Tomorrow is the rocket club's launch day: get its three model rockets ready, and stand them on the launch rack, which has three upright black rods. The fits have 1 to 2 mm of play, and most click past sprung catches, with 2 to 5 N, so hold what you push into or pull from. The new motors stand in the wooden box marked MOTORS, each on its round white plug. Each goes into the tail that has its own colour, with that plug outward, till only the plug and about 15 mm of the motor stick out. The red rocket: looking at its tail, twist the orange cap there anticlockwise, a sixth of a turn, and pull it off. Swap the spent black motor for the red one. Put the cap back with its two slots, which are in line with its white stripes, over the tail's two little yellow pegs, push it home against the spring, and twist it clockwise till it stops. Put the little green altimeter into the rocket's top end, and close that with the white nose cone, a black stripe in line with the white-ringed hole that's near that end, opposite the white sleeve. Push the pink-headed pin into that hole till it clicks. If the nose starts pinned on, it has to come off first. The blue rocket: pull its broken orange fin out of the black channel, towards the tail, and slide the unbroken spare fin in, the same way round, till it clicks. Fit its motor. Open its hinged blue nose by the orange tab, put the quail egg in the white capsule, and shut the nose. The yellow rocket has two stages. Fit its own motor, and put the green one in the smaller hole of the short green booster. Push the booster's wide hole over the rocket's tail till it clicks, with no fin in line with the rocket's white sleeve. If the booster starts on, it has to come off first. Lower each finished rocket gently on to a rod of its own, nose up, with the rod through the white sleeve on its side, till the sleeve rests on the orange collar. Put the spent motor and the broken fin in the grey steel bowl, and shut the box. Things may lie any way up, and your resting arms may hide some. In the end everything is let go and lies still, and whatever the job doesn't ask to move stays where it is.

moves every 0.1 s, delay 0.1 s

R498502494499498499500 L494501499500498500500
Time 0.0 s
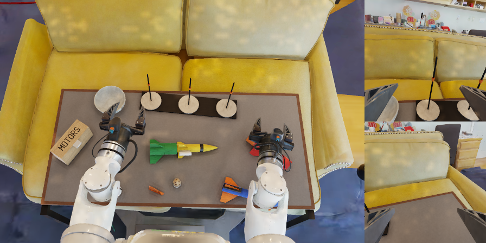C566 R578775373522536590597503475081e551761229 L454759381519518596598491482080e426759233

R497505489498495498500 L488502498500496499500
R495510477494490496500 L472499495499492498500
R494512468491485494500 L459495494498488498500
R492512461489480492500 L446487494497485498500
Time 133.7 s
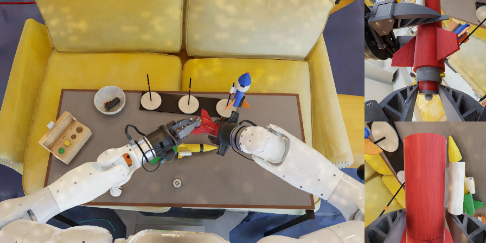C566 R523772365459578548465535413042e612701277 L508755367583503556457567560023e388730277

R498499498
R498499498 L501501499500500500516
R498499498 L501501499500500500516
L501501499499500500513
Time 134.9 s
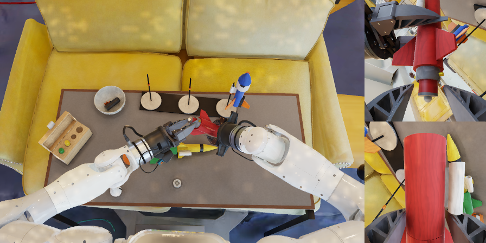C566 R522771365458578547466534413042e612701277 L506755366583504556457568560038e386728276

L479498492492494501500
L483501493487489502500
L483505491482486502500
L481509491479484502500
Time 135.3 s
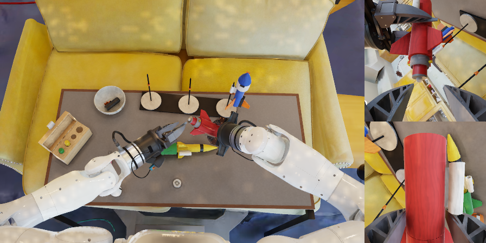C566 R523771365458578547465535413042e612701277 L496755363575515564449574543038e381719271

L481513491478484502500
L481514491478484502500
L480516493478483503509
L480516495478483502509
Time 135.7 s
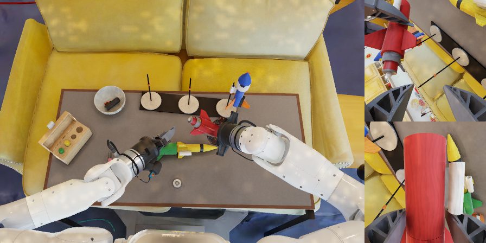C566 R523771365458578547465535413042e612701277 L486763360556542571438579502040e379714269

L481517495478483502509
L480518496478483502505
L481518496479483502507
L478520498479483503505
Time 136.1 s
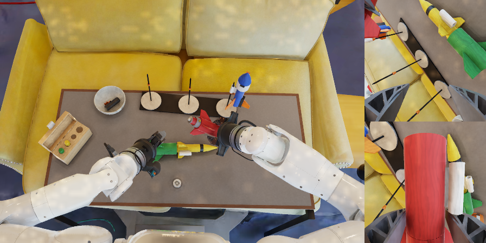C566 R523771365458578547465535413042e612701277 L477773357535569564439569460051e381718274

L478522497478482502508
L476523499478482502506e517519522
L476526498478482503507e516514523
L474526498478481503505
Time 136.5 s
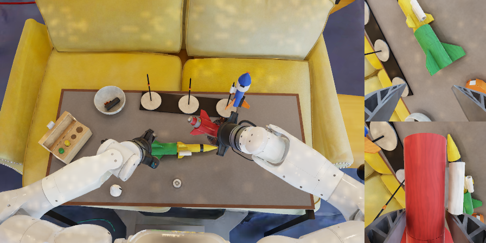C566 R523771365458578547465535413042e612701277 L467784354517589543451546426061e387725282

L473529496478482503500
L471531496478482503500
L472529495481485502500e505493517
L474526496484487502500e502489515
